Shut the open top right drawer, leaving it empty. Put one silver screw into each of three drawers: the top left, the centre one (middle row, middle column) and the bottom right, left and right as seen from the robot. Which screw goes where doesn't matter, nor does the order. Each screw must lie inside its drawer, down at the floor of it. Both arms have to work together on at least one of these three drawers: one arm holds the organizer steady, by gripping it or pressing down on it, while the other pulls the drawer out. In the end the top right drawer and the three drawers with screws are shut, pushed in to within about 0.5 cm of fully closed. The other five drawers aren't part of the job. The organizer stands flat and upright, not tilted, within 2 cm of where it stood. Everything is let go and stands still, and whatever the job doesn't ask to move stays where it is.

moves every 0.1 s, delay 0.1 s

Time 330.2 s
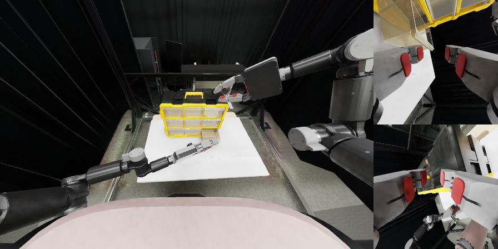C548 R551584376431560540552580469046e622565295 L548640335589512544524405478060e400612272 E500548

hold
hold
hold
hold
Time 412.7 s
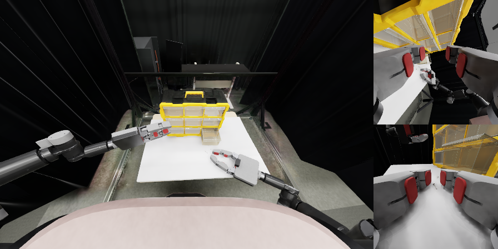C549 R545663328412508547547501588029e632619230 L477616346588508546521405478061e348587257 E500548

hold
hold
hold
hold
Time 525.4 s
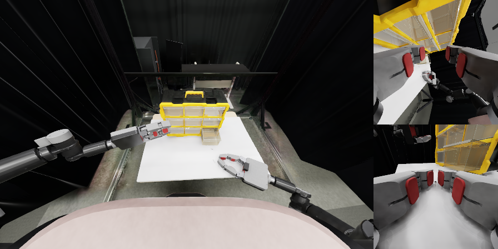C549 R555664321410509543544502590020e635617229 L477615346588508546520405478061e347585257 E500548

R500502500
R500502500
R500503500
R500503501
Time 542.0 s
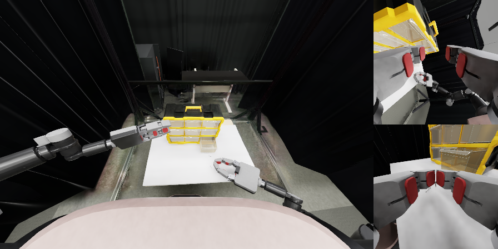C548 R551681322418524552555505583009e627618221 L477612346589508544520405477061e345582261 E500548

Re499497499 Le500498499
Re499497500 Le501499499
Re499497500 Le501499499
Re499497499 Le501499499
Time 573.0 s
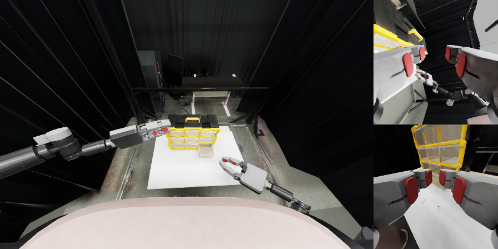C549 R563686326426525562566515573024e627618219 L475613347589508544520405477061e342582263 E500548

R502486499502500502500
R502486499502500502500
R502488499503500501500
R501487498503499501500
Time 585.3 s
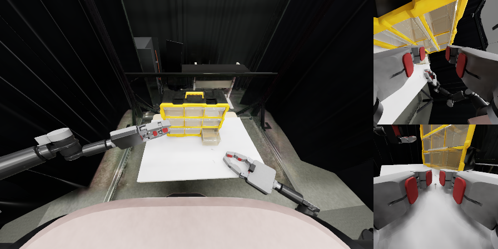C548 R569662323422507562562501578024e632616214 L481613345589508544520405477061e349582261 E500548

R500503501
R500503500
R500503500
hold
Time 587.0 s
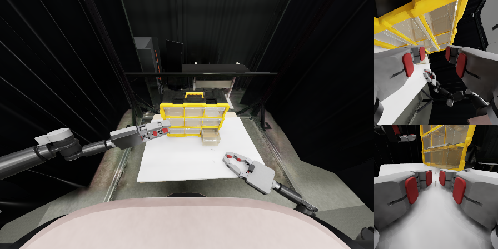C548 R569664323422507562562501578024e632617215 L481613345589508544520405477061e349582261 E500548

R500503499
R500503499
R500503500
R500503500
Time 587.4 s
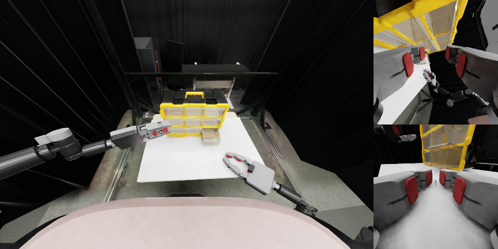C548 R569664323422507562562501578024e631617216 L481613345589508544520405477061e349582261 E500548

R500502500e494504504
Re494504503
hold
hold
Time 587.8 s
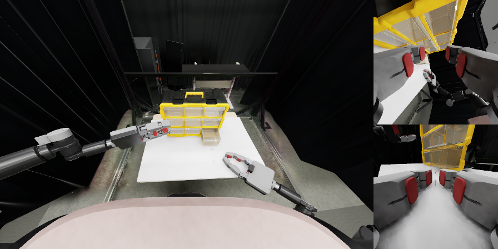C548 R569664323422507562562501578024e630617216 L481613345589508544520405477061e349582261 E500548

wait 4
R500502499
hold
hold
hold
R500501500500500500483
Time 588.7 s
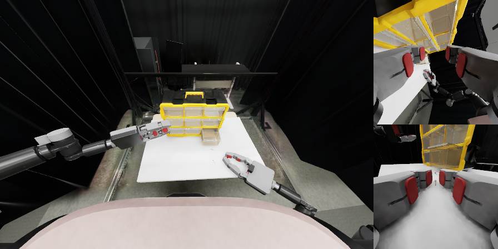C548 R569664323422507562562501578024e630617216 L481613345589508544520405477061e349582261 E500548

R500501500500500500483
hold
R500501500500500500507
hold
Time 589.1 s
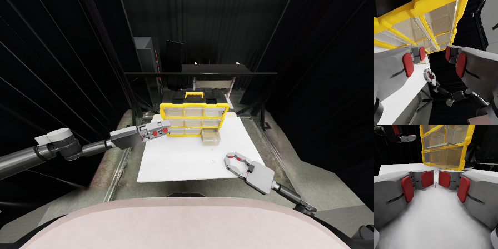C548 R569664323422506562562501578005e630618216 L481613345589508544520405477061e349582261 E500548

hold
R500501500500500500505
hold
R500501500500500500505
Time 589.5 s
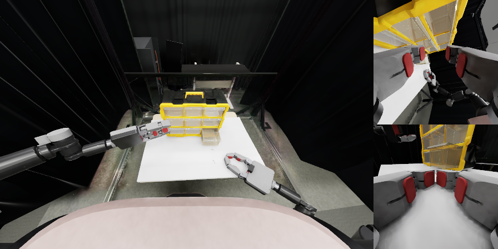C548 R569664323422506562562501578004e630618217 L481613345589508544520405477061e349582261 E500548

R500501500500500500506
hold
hold
R500501500500500500505
R500500500500500500505
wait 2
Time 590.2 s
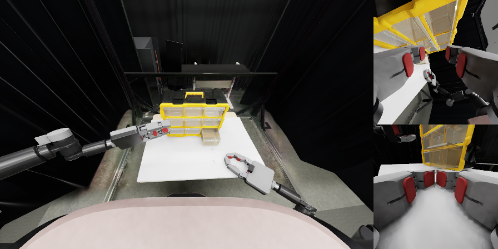C548 R569664323422506562562501578004e630618217 L481613345589508544520405477061e349582261 E500548

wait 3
R500500500
R500499500
R500498500
R500497500
R500496500
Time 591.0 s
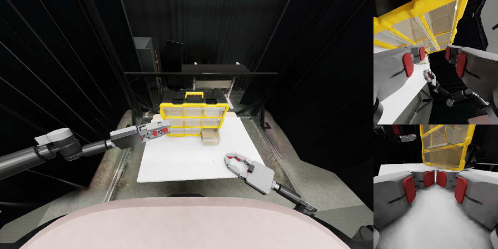C548 R569664323422507562562501578004e630617216 L481613345589508544520405477061e349582261 E500548

R500496500
R500496500
R500495500
R500497500
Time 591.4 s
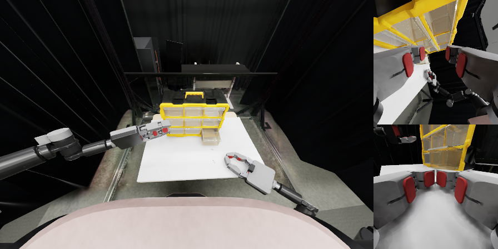C548 R569662323422507562562501578004e630617215 L481613345589508544520405477061e349582261 E500548

hold
hold
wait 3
R500500500500499498500
R501500500499499497500
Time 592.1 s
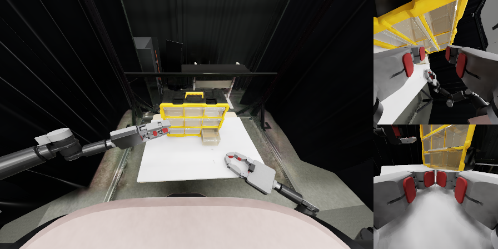C548 R569662323422507562562501578004e630617214 L481613345589508544520405477061e349582261 E500548

R501500500499499497500
R501501500499499496500
R501500500499499495500
R501500499499499495500
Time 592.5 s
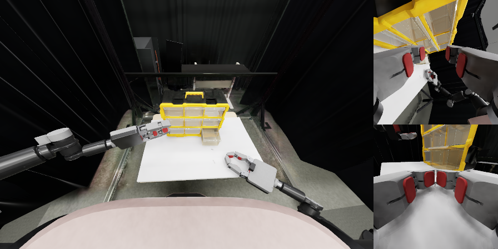C548 R569661323421512561561499579004e632615212 L481613345589508544520405477061e349582261 E500548

R501500499499499495500
R501500500498498494500
R501500500498498494500
R501500500499499494500
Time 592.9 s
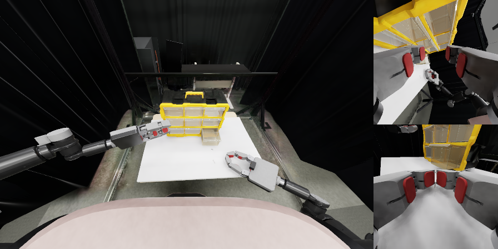C548 R570661323421520558559496581004e635613210 L481613345589508544520405477061e349582261 E500548

R501501499499499495500
R501501499499498495500
R501500500498498494500
R501500500498498494500
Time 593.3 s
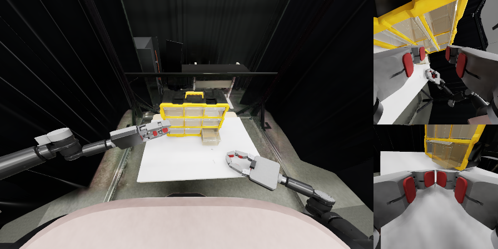C548 R570661323422528556557493582004e639611209 L481613345589508544520405477061e349582261 E500548

R501500499499498494500
R501501500499499494500
R501501500499499494500
R501500499499498494500
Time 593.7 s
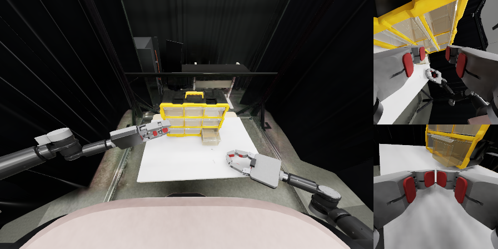C548 R571661323424536554555490583004e643607209 L481613345589508544520405477061e349582261 E500548

R501500499498498495500
R501500500498498495500
R501501500499498494500
R501501500499499494500
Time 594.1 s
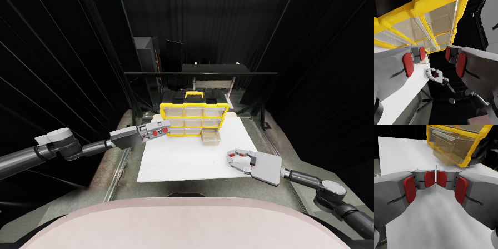C548 R572661323426543551552488585004e648604210 L481613345589508544520405477061e349582261 E500548

R501501499499499495500
R501500499499498496500e514488507
R500500500499499496500e513489507
R500501499499499497500
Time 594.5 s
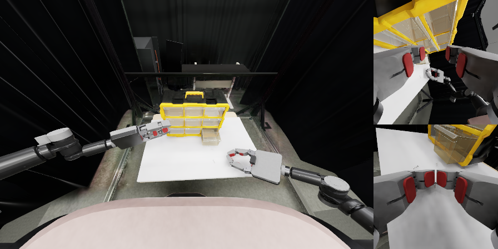C548 R572661323428549549549486586004e653600212 L481613345589508544520405477061e349582261 E500548

hold
hold
hold
hold
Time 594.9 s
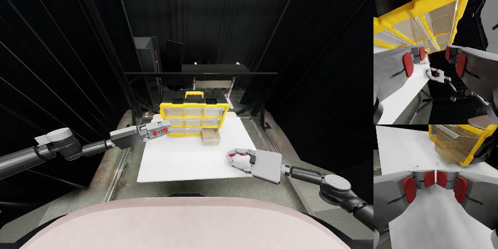C548 R572661323429551549549485586004e654598213 L481613345589508544520405477061e349582261 E500548

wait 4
R499501500501501502500
R499501500501501504500
R499501500501501505500
R499500501501502505500
R499500501502502506500
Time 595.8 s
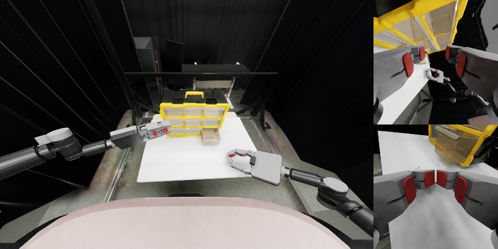C548 R571661322427546550550487586004e651601211 L481613345589508544520405477061e349582261 E500548

R499501500502502506500
R499501501501502507500
R499501501502502507500
R499500501502502506500
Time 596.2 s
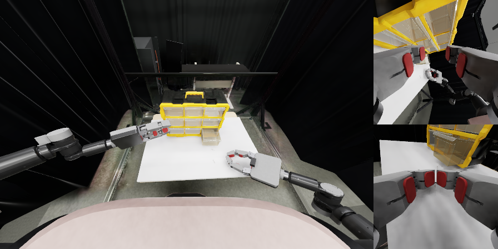C548 R571662322424538553553490584004e646606209 L481613345589508544520405477061e349582261 E500548

R499501500501502506500
R499501500502502507500
R499501501502502507500
R499501501501502507500
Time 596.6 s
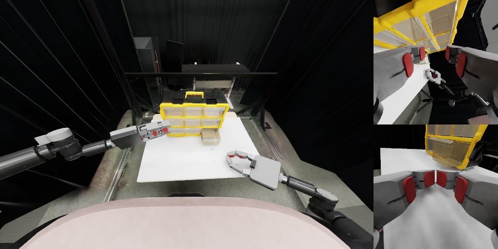C548 R571662322422529556557493582004e640609208 L481613345589508544520405477061e349582261 E500548

R499501500502501506500
R499501501502501506500
R499501501502502507500
R499501501502502506500
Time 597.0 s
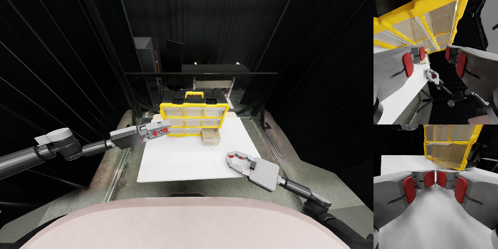C548 R570662322421520558559496581004e636613210 L481613345589508544520405477061e349582261 E500548

R499501500501502506500
R499501500501502506500
R498501501501501506500
R499501501501501505500
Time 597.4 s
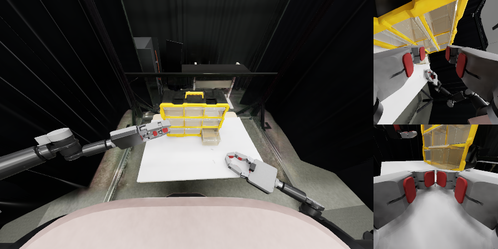C548 R570662322421512561561500579005e633615212 L481613345589508544520405477061e349582261 E500548

R500501501501501503500
R499501500501501502500
hold
R500501500
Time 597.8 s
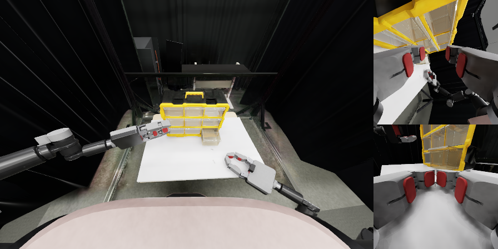C548 R569662323422508562562501579005e631616214 L481613345589508544520405477061e349582261 E500548

R500502500
R500503500
R500503500
R500503501
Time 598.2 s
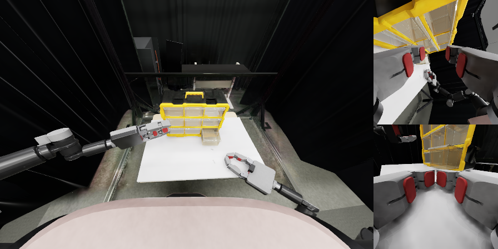C548 R569663322422507562562501578005e631617214 L481613345589508544520405477061e349582261 E500548

R500502500
R500502500
R500503500
R500503500
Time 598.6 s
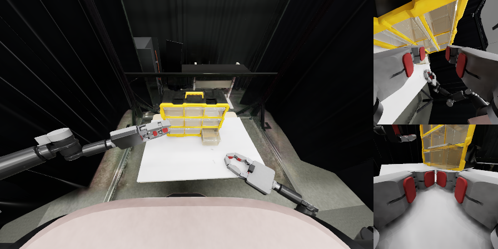C548 R569664323422507562562501578005e631617215 L481613345589508544520405477061e349582261 E500548

hold
hold
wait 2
R500500500500500500518
R500500500500500500518
